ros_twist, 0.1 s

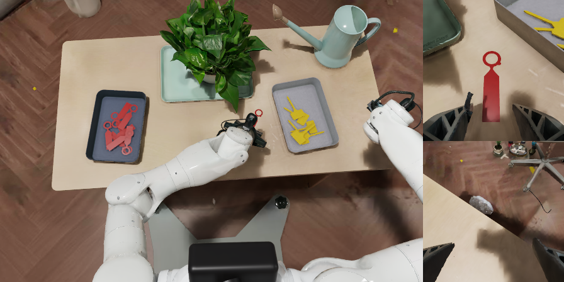R 471 -528 150, 36 -46 -81, -79 -62 -1, 81. L 489 -103 41, 51 -30 -80, -50 -87 1, 41. Camera 74 30 1177, 31 0 -95, -1 -100 0

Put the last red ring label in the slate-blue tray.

right_twist: {linear: {x: 0.000, y: 0.000, z: 0.000}, angular: {x: 0.00, y: 0.00, z: 0.00}}
right_gripper: {position: 0.082}
left_twist: {linear: {x: -0.002, y: 0.000, z: -0.061}, angular: {x: -0.02, y: -0.02, z: 0.00}}
left_gripper: {position: 0.041}
